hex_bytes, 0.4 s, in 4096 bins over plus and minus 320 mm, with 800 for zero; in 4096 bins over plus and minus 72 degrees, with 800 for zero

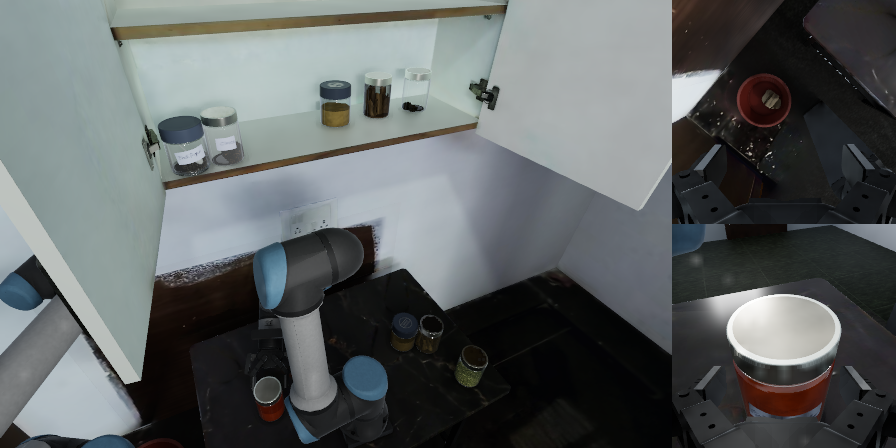R -196 1018 534, 6 46 -89, -100 0 -7, 85. L -607 779 602, 0 100 -1, 92 0 -38, 85. Camera 1099, 0 61 79, 100 0 0

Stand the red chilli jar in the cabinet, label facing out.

81A800861800800800002800800800800800800003
